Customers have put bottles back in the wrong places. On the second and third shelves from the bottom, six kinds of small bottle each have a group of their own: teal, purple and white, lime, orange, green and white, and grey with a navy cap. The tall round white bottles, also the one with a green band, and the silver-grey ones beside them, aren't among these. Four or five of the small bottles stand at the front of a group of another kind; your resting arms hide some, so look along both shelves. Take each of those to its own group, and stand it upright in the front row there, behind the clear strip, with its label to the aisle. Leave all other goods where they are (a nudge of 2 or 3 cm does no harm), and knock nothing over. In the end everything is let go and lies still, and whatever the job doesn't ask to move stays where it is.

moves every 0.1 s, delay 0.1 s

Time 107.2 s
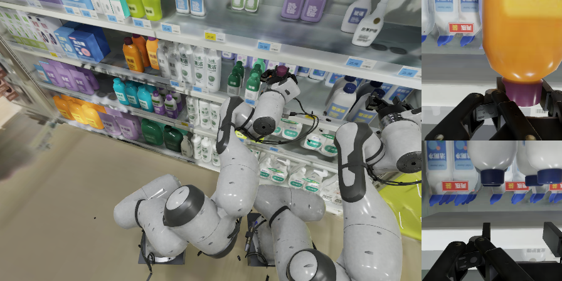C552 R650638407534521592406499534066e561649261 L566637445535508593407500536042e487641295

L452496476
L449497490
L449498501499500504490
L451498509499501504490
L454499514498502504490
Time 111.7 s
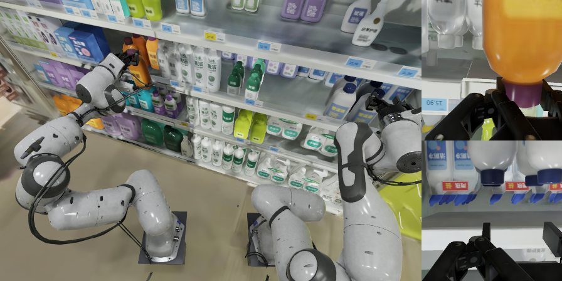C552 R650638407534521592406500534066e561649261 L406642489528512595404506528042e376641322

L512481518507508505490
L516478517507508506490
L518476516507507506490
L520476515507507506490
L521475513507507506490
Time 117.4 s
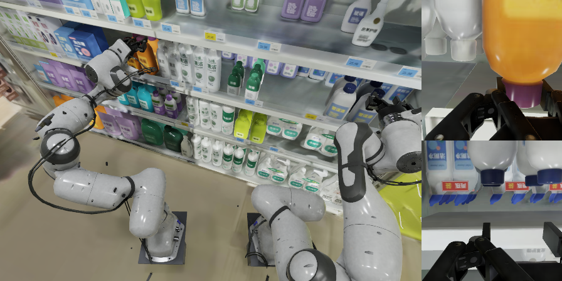C552 R650638407534521592406500534066e561649261 L412643520539509592408502539042e370653354

L491493519501494502490
L490498513500495502490
L491507511499495502490
L492512510498495503490
L493513510498495503490
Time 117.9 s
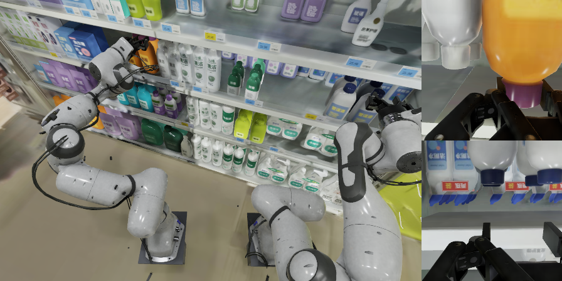C552 R650638407534521592406500534066e561649261 L412645525538510592408502538042e372653359

L494511509498495503490
L494508508499495503490
L493505507499495503490
L493503506500495502490
L492502506500495502490
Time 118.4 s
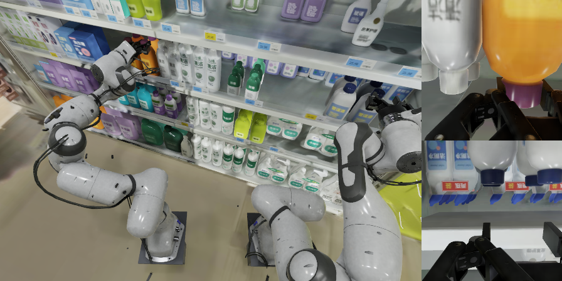C552 R650638407534521592406500534066e561649261 L413652527538514591408502538042e372653361

L492499505500495502490
L492499505500496502490
L492500505500496502490
L493499505500496502490
L493498504500496502490
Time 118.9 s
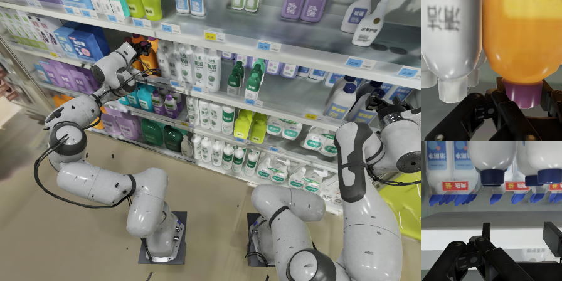C552 R650638407534521592406500534066e561649261 L413654527538515591408502538042e373653361

L492498504500496502490
L492498504500495502490
L492498504500495502490
L492498504500495502490
L492498504500496502490
L492498504500496502490
L493498504500496502490
L493498504500496502490
L493498503501496502490
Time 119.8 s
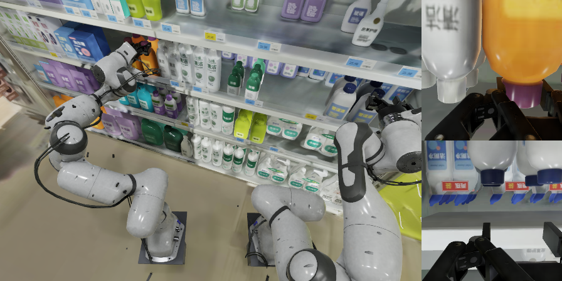C552 R650638407534521592406500534066e561649261 L412654527537515592407502537042e373652361

L494498503500497502490
L494498503500497502490
L494498503500497502490
L494498503500497502490
L494498503500497502490
L494498503500497502490
L494498503500497502490
L495498502500498502490
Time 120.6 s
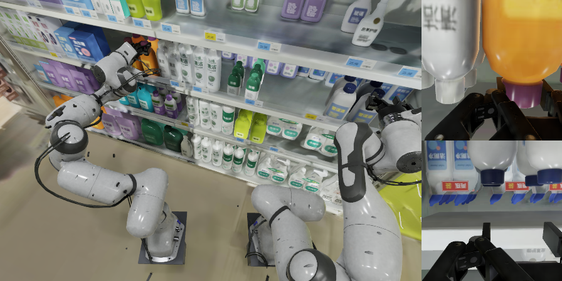C552 R650638407534521592406500534066e561649261 L412654528536515592407502536042e374652362

L496498502
L497498501
L497498501
L497498501
L497498501
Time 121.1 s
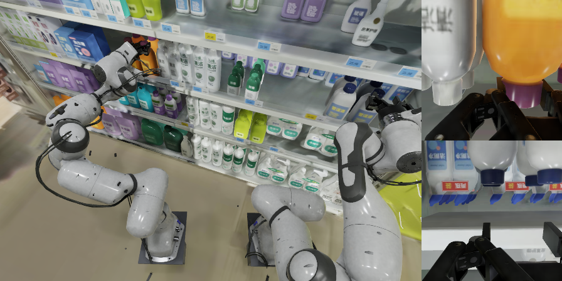C552 R650638407534521592406500534066e561649261 L411654528535516592406500535042e375650362

L498498501
L498498501
L499498501
L500498501
L501498501
L501498500
L501498500
L501498500
L501498500
L501498500
L501498500
L501496500500500500521
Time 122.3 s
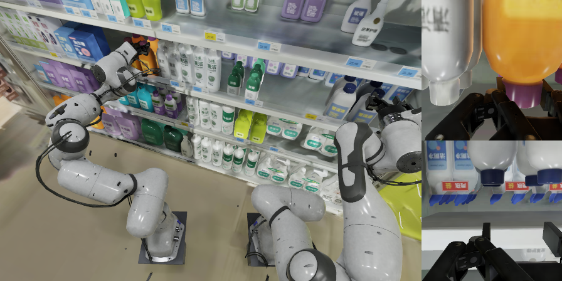C552 R650638407534521592406500534066e561649261 L411654528534516593406500535042e375650362

L501495500500500500521
L501494500500500500521
L502496500500500500515
L502499498
L501500497
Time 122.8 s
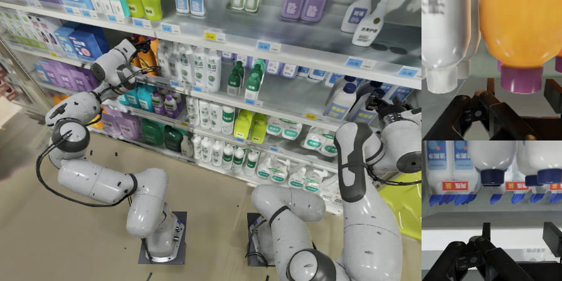C552 R650638407534521592406500534066e561649261 L410650529534514593406499534064e375649362

L499497492
L497495487497501499500
L493500475496501500500
L489506465495501500500
L488514455494502500500
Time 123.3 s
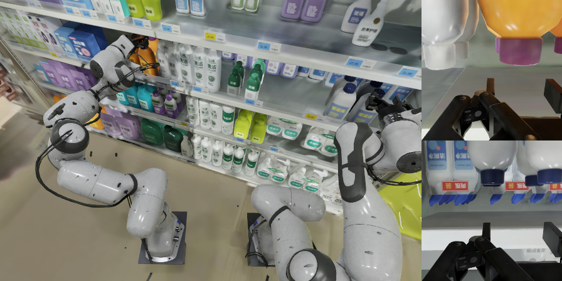C552 R650638407534521592406500534066e561649261 L409643527533510594406498533064e375648359

L488520449493502500500
L490522447493503500500
L494521450494503499500
L499520457495503499500
L502519462495504498500
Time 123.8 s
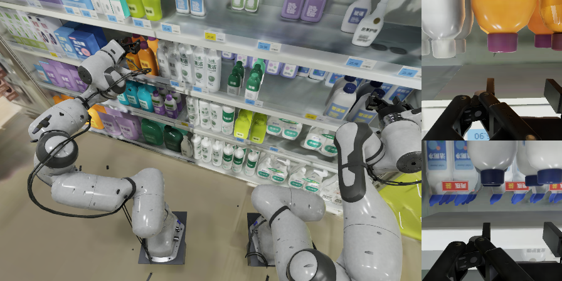C552 R650638407534521592406500534066e561649261 L401642513531512594405497531064e372646346

L505518467496504498500
L505516470496505498500
L505515473496505498500
L505515475496505498500
L506515478497504498500
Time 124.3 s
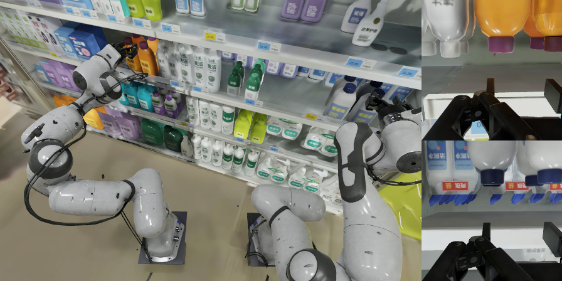C552 R650638407534521592406500534066e561649261 L399643506531513594405498531064e371646338

L507515478497504499500
L507515478497504499500
L506513478497504499500
L507513480497504499500
L508514483497504499500
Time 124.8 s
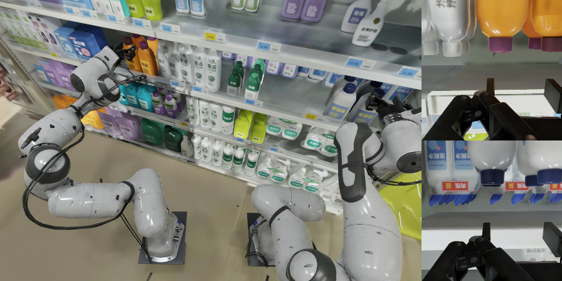C552 R650638407534521592406500534066e561649261 L398643503530513594405498531064e370647335

L509514485497505499500
L509514486497505499500
L509514487497505499500
L509514487497504499500
L509514487497504499500
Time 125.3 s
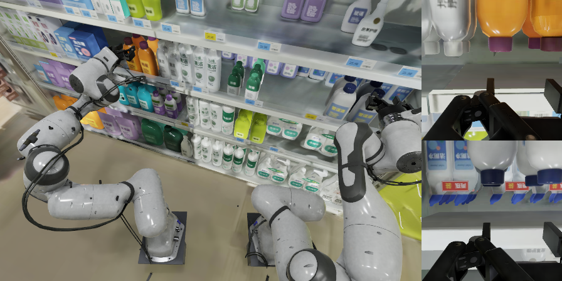C552 R650638407534521592406500534066e561649261 L398643502531513594405498531064e370647334

L509514487497504499500
L509514487497504499500
L509513487497504499500
L509513487497504499500
L508513487497504499500
L508513487497504499500
L508514487497504499500
L508514487497504499500
L500500500500500500500
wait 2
L503504499
L504507498
L504507498
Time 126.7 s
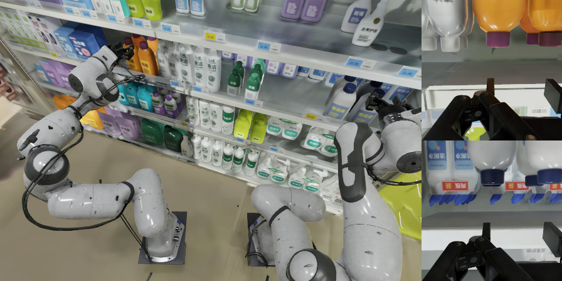C552 R650638407534521592406500534066e561649261 L397641503530512595405498531064e370647334

L503508498
L503508498
L503508498
L503508498
L502508498
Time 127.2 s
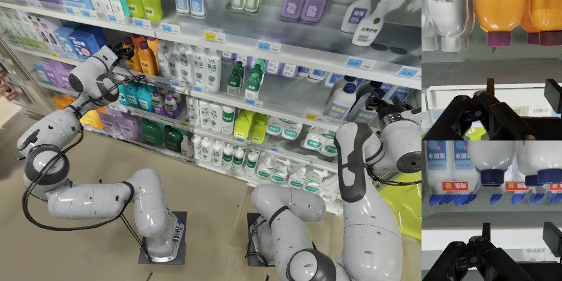C552 R650638407534521592406500534066e561649261 L397641503530512595405497531064e370648334

L502507498
L501505498
L501504498
L500503498
L500503498
L500503498
L500503498
L500503498
L500503498
L499503498
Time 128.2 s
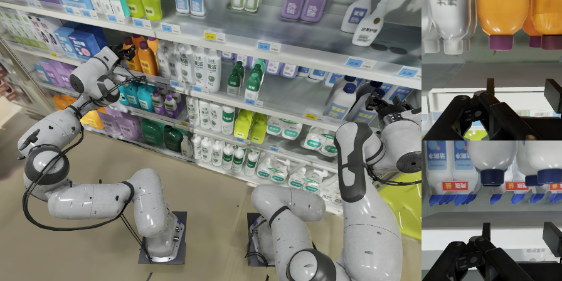C552 R650638407534521592406500534066e561649261 L398642502531512594405498531064e370648334

L499502499
L499501499
hold
hold
hold
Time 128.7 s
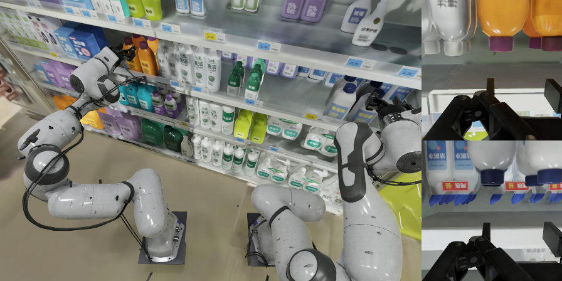C552 R650638407534521592406500534066e561649261 L398643502531513594405498531064e370648334

hold
hold
hold
hold
hold
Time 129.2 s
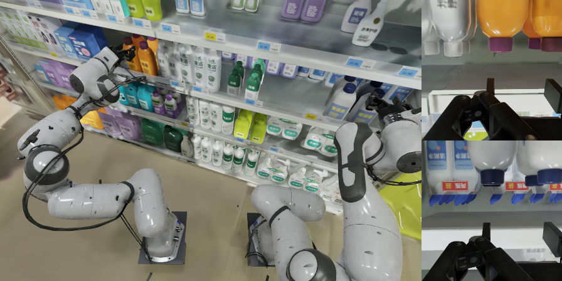C552 R650638407534521592406500534066e561649261 L398643502531513594405498531064e370648334

hold
hold
hold
hold
hold
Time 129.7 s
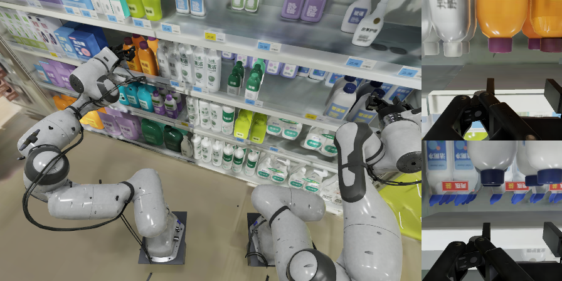C552 R650638407534521592406500534066e561649261 L398643502531513594405498531064e370648334

done
